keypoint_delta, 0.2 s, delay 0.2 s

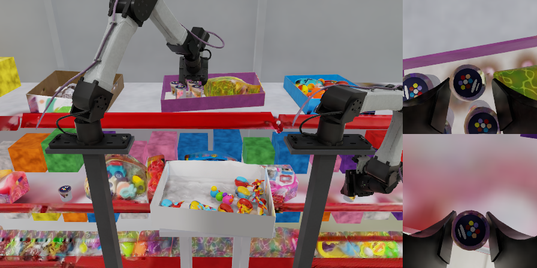R 583 725 973, -21 50 84, 98 6 21, 45. L -31 353 1190, 2 61 79, 100 1 -4, 60. Camera 763, 0 44 90, 100 0 0

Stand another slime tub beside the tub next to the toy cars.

R502507505521504506499498499 L498507514506498501497498502
